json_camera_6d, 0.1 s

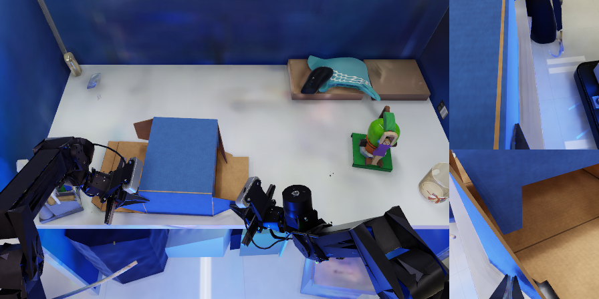R 22 144 882, -83 -14 54, 45 -73 51, 0. L -190 119 850, 81 36 47, -5 82 -56, 2. Camera 854, 0 -57 -82
{"right": {"position": [0.022, 0.144, 0.882], "rotation": [-0.326, -0.671, -0.666, 0.454, -0.729, 0.513], "gripper": 0.000}, "left": {"position": [-0.190, 0.119, 0.850], "rotation": [0.589, -0.433, -0.682, -0.047, 0.824, -0.564], "gripper": 0.002}}

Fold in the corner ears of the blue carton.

{"right": {"position": [0.006, 0.122, 0.902], "rotation": [-0.324, -0.673, -0.665, 0.460, -0.726, 0.511], "gripper": 0.000}, "left": {"position": [-0.192, 0.121, 0.852], "rotation": [0.602, -0.428, -0.674, -0.048, 0.823, -0.565], "gripper": 0.000}}
